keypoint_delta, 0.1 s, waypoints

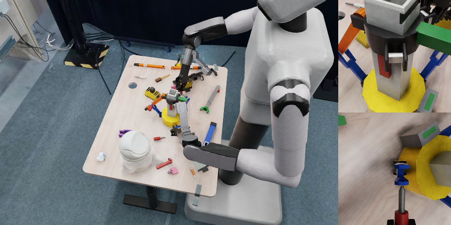R 56 1033 909, -23 80 -55, -62 -56 -55, 14. L 42 1039 684, -17 65 74, 98 0 22, 21. Camera 1121, 0 80 60, 100 0 0

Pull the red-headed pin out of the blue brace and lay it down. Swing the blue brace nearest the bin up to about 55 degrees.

R497502505489491490507506506 L500501500489498498513498504
